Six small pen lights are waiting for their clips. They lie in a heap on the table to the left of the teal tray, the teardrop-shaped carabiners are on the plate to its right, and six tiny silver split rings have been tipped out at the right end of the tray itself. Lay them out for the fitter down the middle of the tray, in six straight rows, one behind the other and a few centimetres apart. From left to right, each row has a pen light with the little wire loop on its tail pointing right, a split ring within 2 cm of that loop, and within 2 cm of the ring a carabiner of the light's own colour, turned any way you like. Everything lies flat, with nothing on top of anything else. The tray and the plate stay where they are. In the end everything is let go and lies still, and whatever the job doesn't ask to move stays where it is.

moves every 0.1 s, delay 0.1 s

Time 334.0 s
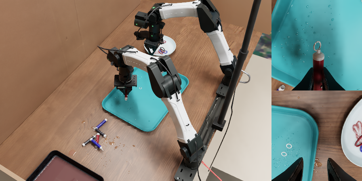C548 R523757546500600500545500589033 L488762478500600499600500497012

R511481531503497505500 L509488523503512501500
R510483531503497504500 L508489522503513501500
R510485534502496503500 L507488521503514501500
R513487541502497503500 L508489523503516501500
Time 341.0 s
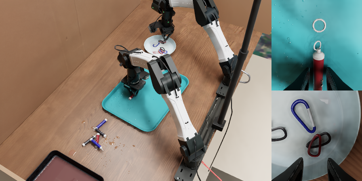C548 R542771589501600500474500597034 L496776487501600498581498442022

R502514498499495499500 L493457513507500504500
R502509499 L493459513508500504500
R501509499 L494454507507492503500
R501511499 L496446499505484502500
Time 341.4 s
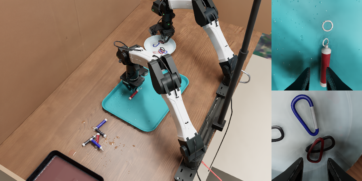C548 R542774589501600500470501595034 L495771488500600499582499442022

R502510499 L488446489507477503507
R502507498 L480452480508474504507
R502504498 L483461477507478503500
R501503499 L485474470504480502500
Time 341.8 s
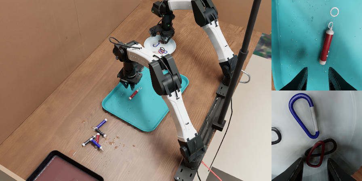C548 R542775589501600499470501595034 L491762484498600501591502459028

R501503499 L487483467503482501500
R501502499 L485485465503482501500
R501502499 L487482474504486502500
R501502499 L487480474504486503500
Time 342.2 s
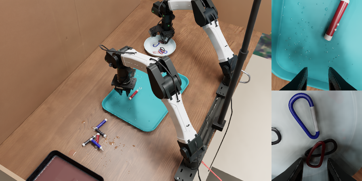C548 R542776589501600499470501595034 L484761471499600500598501478028

R501502499 L486481472504485503500
R501502499 L484482466504483502500
R501502499 L487482474504486503500
R501502499 L487482474504487503500
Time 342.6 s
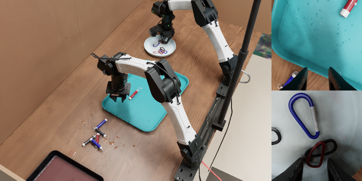C548 R542776589501600499470501595034 L478761461499600500600501494028

R501502499 L487482472504486503500
L485483467503484503500
R501502499 L487483473503486503500
R501502499 L487483474503486503500
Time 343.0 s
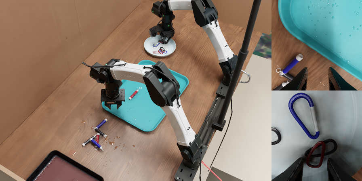C548 R542776589501600499470501595034 L472760451499600500600501508028

R501502499 L487483472503486503500
R501502499 L484483466503484503500
R501502499 L487483473503487504500
R501502499 L488483474503487504500
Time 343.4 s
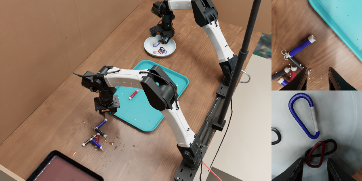C548 R542776589501600499470501595034 L466760440499600500597501523028

R501502499 L487483472503486504500
R501502499 L484483467503484504500
R501502499 L487483474503486504500
R501502499 L487485475503486503500
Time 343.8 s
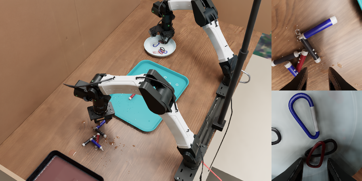C548 R542776589501600499470501595034 L461760429499600499593501537028

R501502499 L486487474502485503500
R501502499 L483489472502484502500
R501502499 L485489478502487502500
R501502499 L489497486502487501500
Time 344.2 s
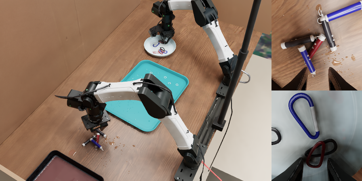C548 R542776589501600499470501595034 L456759420496600500587503550028

R501502499 L495506491501486499500
R501502499 L497511492501485498500
R501502499 L497510492501486498500
R501502499 L500508495501487499500
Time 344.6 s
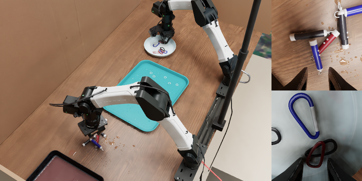C548 R542776589501600499470501595034 L455762416499600499580502560028

R501502499 L503508499501488498500
R501502499 L506508501501489498500
R501502499 L508510500501489497500
R501502499 L509511500501489497500
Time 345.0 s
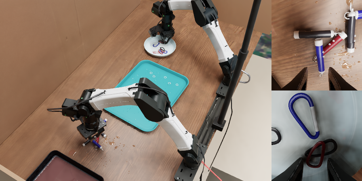C548 R542776589501600499470501595034 L455764415499600499574501567028

R501502499 L509511500500489497500
R501502499 L508508500500491497500
R501502499 L506506501501493497500
R501502499 L505504501501496498500
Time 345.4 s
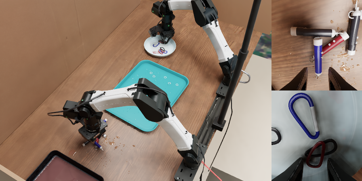C548 R542776589501600499470501595034 L456766415500600499569501572028

R501502499 L505503501501497498500
R501502499 L505502501501497499500
R501502499 L505502501
R501502499 L503501501
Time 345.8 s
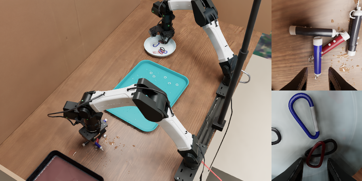C548 R542776589501600499470501595034 L457767415502600498568500574028

R501502499 L501499502
R501502499 L500498502
R501502499 L500498501
R501502499
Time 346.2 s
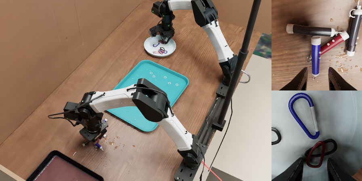C548 R542776589501600499470501595034 L457767415502600499567499575028

R501502499
R501502499 L500498500
R501502499 L500498500
R501502499 L499497500
R501502499 L499497500
R501502499 L499497500
R501502499 L499497500
R501502499 L499497500
R501502499 L499497500
R501502499 L499497500
R501502499 L499497500
R501502499 L499497500
R501502499 L499497500
R501502499 L499497500
R501502499 L499497500
R501502499 L499498500
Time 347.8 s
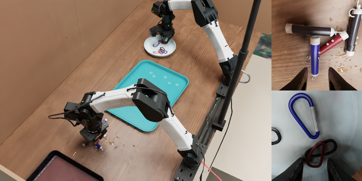C548 R542776589501600499470501595034 L458767415502600500567499575028

R501502499
R501502499
R501502499
R501502499 L499505497500501500500
R501502499 L499511494500502500500
R501502499 L500515494
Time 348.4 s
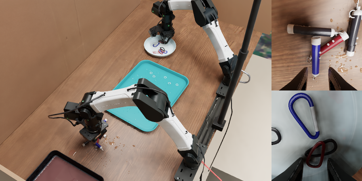C548 R542776589501600499470501595034 L456767415500600500567500574028

R501502499 L505519496499502497500
R501502499499500499494 L505519499499501497500
R501502499499500499494 L505520499499501497500
R500497501501500500487 L506519499499501496500
